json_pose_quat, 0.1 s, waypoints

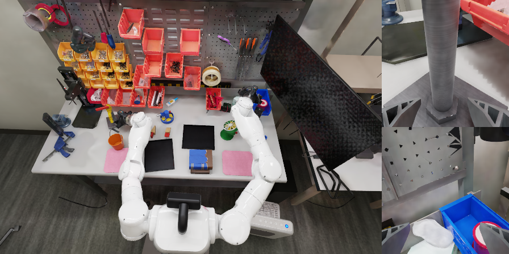R 756 -356 281, 82 -38 -42, -46 -88 -11, 66. L 656 525 55, 37 79 -48, 91 -42 1, 43. Camera -113 -34 1198, 54 3 -84, 7 -100 1
{"right": {"position": [0.756, -0.356, 0.281], "rotation": [0.084, 0.811, -0.231, 0.532], "gripper": 0.066}, "left": {"position": [0.656, 0.525, 0.055], "rotation": [0.272, -0.725, -0.465, -0.429], "gripper": 0.043}}

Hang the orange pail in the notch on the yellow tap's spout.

{"right": {"rotation": [0.083, 0.811, -0.230, 0.532]}, "left": {"position": [0.666, 0.551, 0.041], "rotation": [0.273, -0.724, -0.468, -0.427], "gripper": 0.040}}
